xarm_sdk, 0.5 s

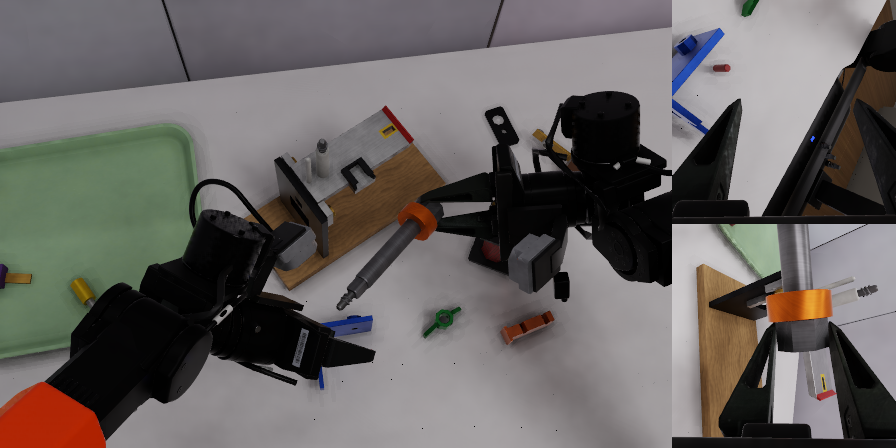R 360 -94 167, 11 98 -19, 50 11 86, 31. L 236 19 126, -8 -78 -62, -52 -50 70, 68. Camera 71 47 912, 36 -5 -93, -14 -99 0
right.set_servo_cartesian([359.7, -94.0, 167.5, 102.2, -28.5, 167.5])
right.set_gripper_position(282)
left.set_servo_cartesian([236.3, 18.6, 126.1, 131.7, -21.1, -23.9])
left.set_gripper_position(627)

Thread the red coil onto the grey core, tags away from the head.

right.set_servo_cartesian([387.3, -140.4, 188.2, 101.5, -28.1, 161.3])
right.set_gripper_position(0)
left.set_servo_cartesian([239.5, -3.5, 114.5, 137.5, -29.1, -29.4])
left.set_gripper_position(619)
